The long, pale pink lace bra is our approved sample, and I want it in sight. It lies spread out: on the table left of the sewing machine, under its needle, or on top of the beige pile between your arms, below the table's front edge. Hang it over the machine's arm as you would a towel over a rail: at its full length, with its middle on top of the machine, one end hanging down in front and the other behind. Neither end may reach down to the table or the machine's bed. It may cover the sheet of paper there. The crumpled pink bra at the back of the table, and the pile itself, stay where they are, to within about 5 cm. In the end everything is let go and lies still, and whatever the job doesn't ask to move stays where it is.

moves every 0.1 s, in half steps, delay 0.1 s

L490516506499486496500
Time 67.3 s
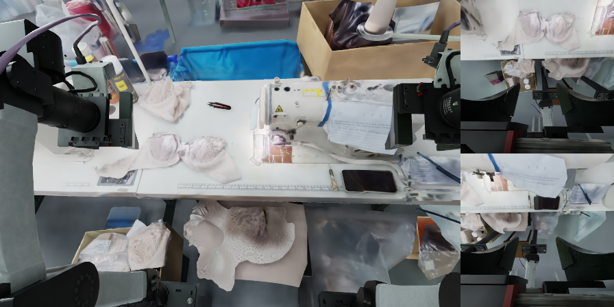C558 R575599314501589546600503492087 L427597321502588548600501495087

L478532511496472493500
L466552517496452486492
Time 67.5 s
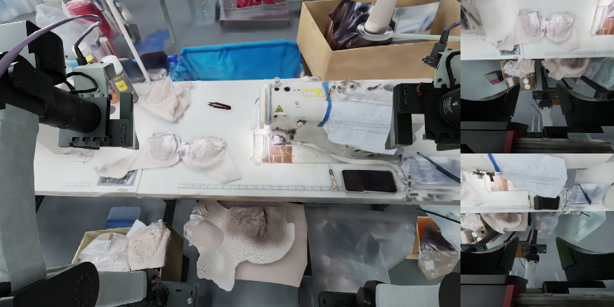C558 R575599314501589546600503492087 L427599321502588547600500496087

L452558524497438482492
L444568530497424481489
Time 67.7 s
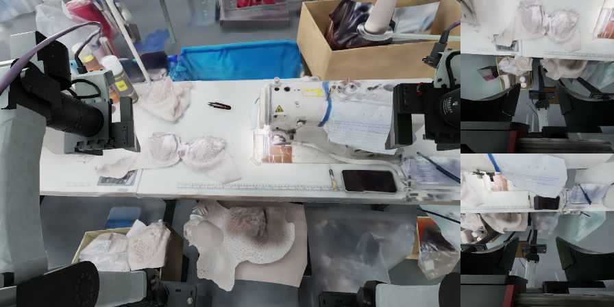C558 R575599314501589546600503492087 L425604322501590544600496507082

L438570535497418481494
L437576540497414481490
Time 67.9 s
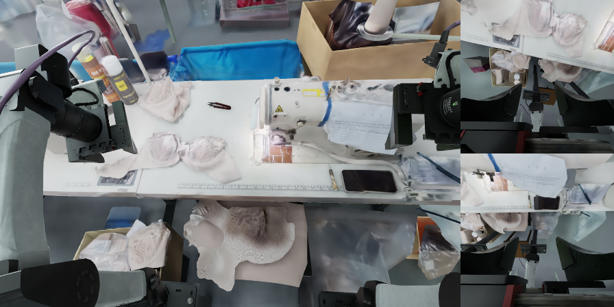C558 R575599314501589546600503492087 L421610323497591541597492525076

L434580542497412481494
L435580540497412481491
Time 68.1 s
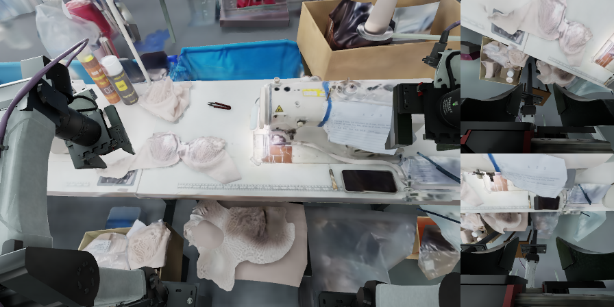C558 R575599314501589546600503492087 L416617325494593537589488544070

L435578538497410481494
L435578538495410480490
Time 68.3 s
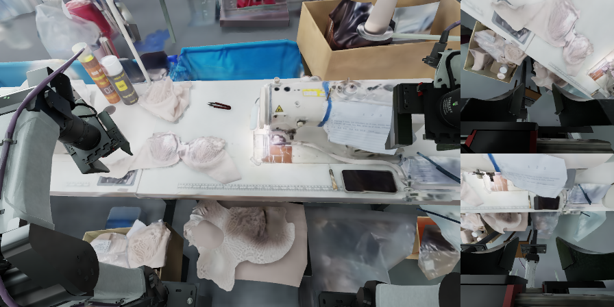C558 R575599314501589546600503492087 L412624327492594533577485562065

L435580538495410480494
L434584534493410479491
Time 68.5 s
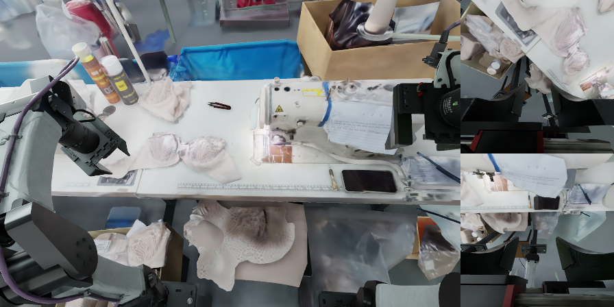C558 R575599314501589546600503492087 L407631329490595528561483577059

L435584532491410481494
L436586530491408481491
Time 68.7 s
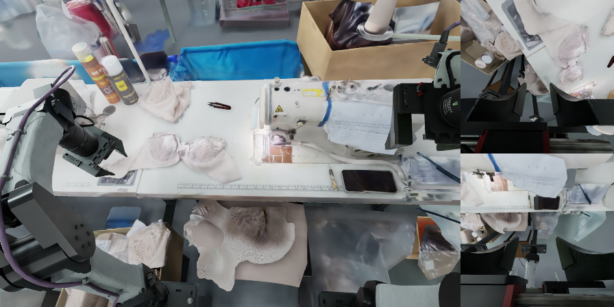C558 R575599314501589546600503492087 L403638331490597523543483589054

L438586528491408481494
L439580526491412481491
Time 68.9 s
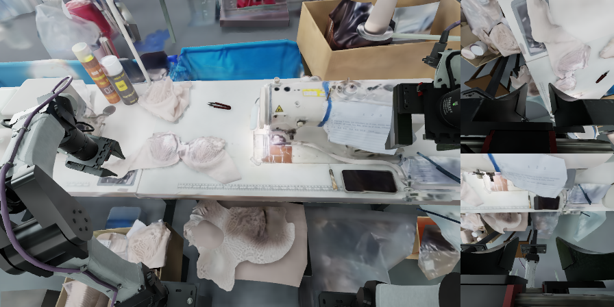C558 R575599314501589546600503492087 L399645333491598518522484596048

L441576525491414481494
L445562524494424486494
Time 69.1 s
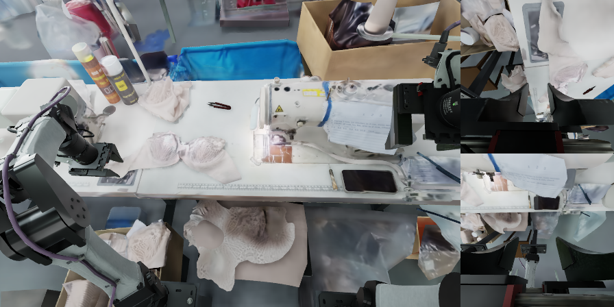C558 R575599314501589546600503492087 L395653335493599512500488599043

L451546526497434489500
L465520521500454494500
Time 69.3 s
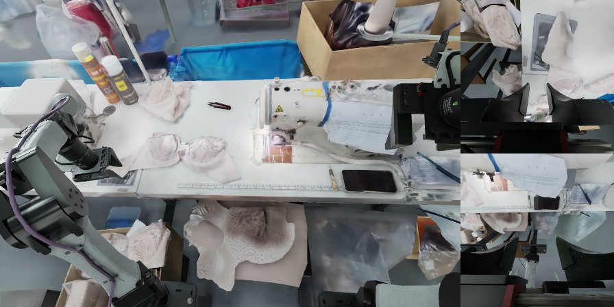C558 R575599314501589546600503492087 L392659336495600508482491598039

L477504516501472496500
L487494509501484498500
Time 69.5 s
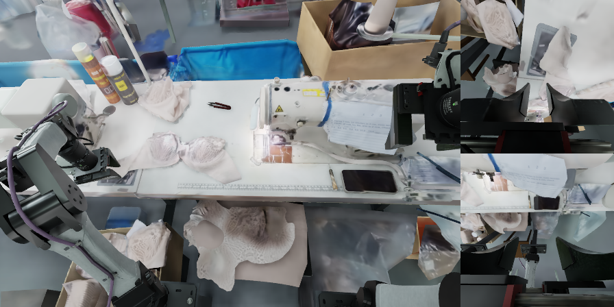C558 R575599314501589546600503492087 L389661337496600508472491596039

L490492506501490498500
L493494502501492498500
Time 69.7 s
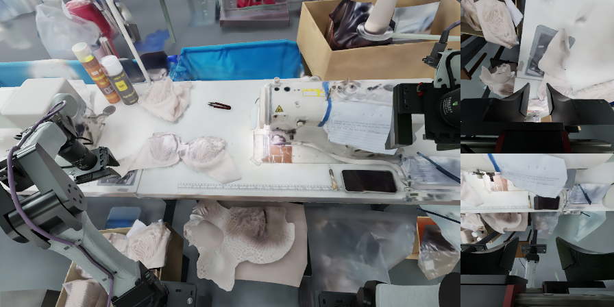C558 R575599314501589546600503492087 L389661338495600508469491595039

L493496502499494498500
L496498499
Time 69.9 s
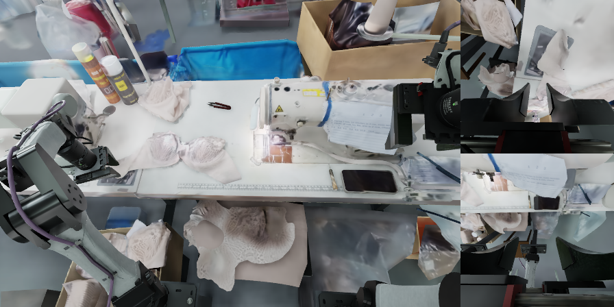C558 R575599314501589546600503492087 L388661339495599509468490594039

hold
L505502491
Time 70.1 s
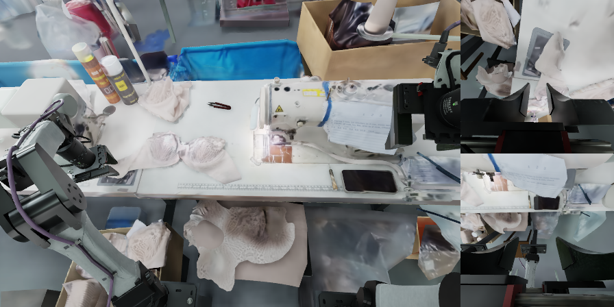C558 R575599314501589546600503492087 L387660340494599510467489594039

L507502491
L504502493
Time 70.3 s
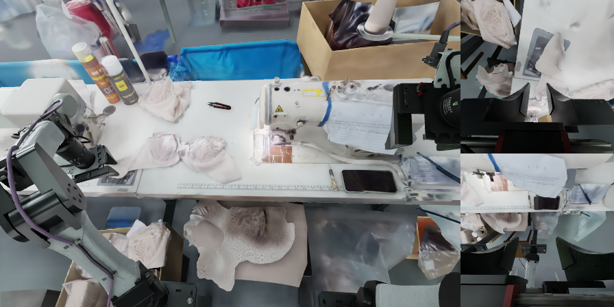C558 R575599314501589546600503492087 L387660339495599509466490594039

L504500495
hold
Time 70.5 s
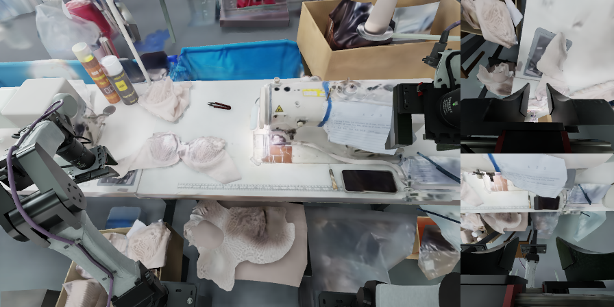C558 R575599314501589546600503492087 L388661339496600508466491594039

hold
hold
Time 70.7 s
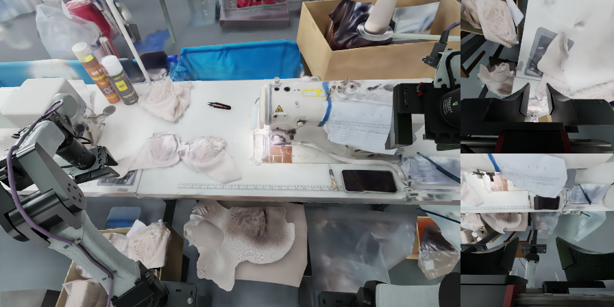C558 R575599314501589546600503492087 L388661338496600507466492594039

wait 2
L499518502
L500534500
L500536500
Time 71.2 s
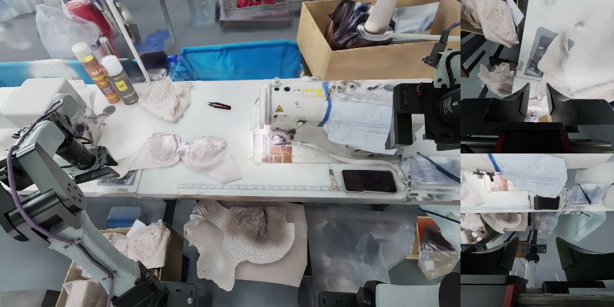C558 R575599314501589546600503492087 L388661338496600507466492594039

L500544500
L499544502
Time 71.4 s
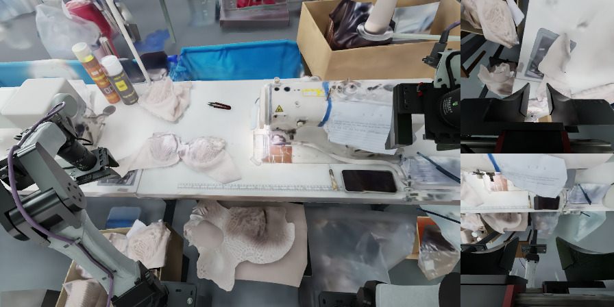C558 R575599314501589546600503492087 L388663338496600506466493594039

L497542503
L497540503
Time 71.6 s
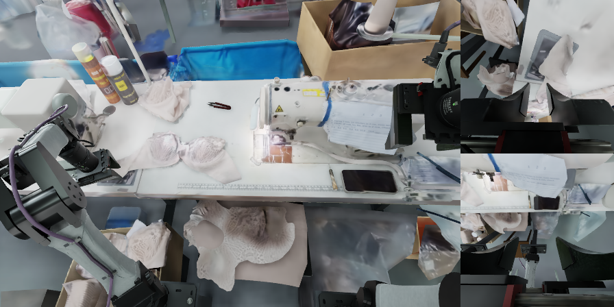C558 R575599314501589546600503492087 L388665338497600506466493594039

L497534503
L499532502
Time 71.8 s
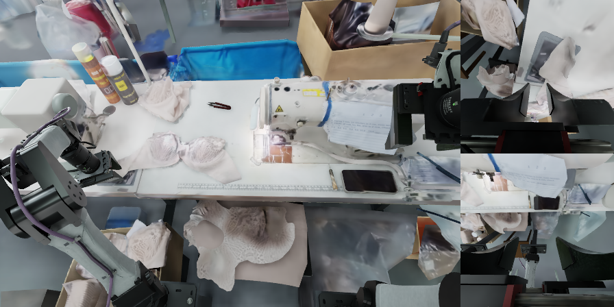C558 R575599314501589546600503492087 L388667338497600506466493594039

L499532502
L499534502
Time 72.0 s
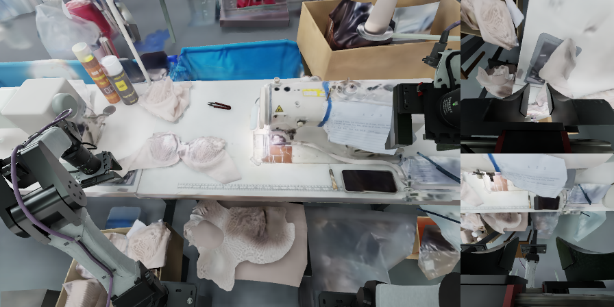C558 R575599314501589546600503492087 L388668338496600507466493594039

L499530502
L500524500502500501492
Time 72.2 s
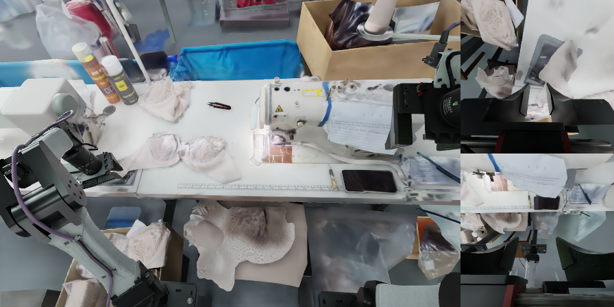C558 R575599314501589546600503492087 L388670338496600507466493594039

L500520500502500501492
L501518498502500501495
